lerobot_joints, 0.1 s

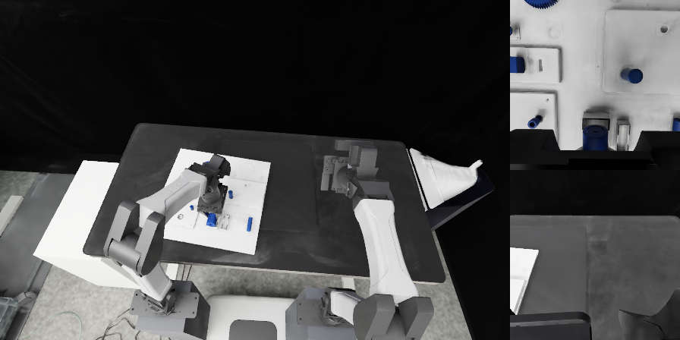R joints -1 72 70 -42 -1 0, 332 -250 207, 72 1 -69, 1 -100 -1, 72. L joints -22 96 67 -51 -3 -15, 270 138 53, 18 -1 -98, -11 -99 -1, 29. Camera -118 -5 913, 56 1 -83, 5 -100 3
{"right_j1.pos": -0.6, "right_j2.pos": 72.4, "right_j3.pos": 70.0, "right_j4.pos": -41.6, "right_j5.pos": -0.9, "right_j6.pos": -0.4, "right_grip.pos": 97, "left_j1.pos": -22.0, "left_j2.pos": 96.0, "left_j3.pos": 67.1, "left_j4.pos": -50.9, "left_j5.pos": -3.1, "left_j6.pos": -15.4, "left_grip.pos": 39}

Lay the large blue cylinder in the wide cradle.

{"right_j1.pos": -0.6, "right_j2.pos": 72.4, "right_j3.pos": 70.0, "right_j4.pos": -41.6, "right_j5.pos": -0.9, "right_j6.pos": -0.4, "right_grip.pos": 97, "left_j1.pos": -21.8, "left_j2.pos": 94.9, "left_j3.pos": 67.3, "left_j4.pos": -50.1, "left_j5.pos": -2.8, "left_j6.pos": -14.6, "left_grip.pos": 0}
